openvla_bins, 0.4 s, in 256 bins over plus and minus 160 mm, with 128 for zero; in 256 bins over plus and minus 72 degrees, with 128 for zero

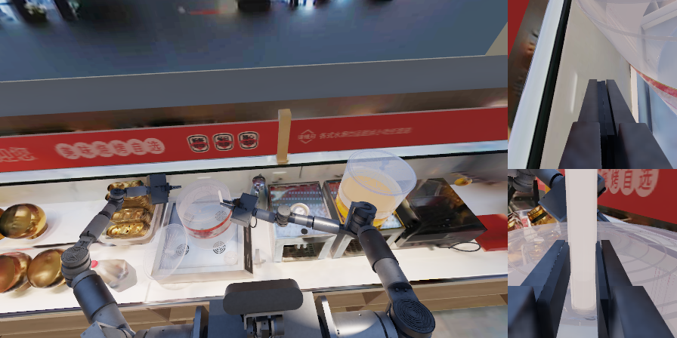R -149 165 1109, -94 -24 25, 35 -70 63, 12. L -416 100 1250, 71 -4 70, 13 99 -7, 0. Camera 1380, -3 -68 -73

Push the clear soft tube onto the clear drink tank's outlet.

128 129 128 128 128 127 23 128 128 128 128 128 128 0
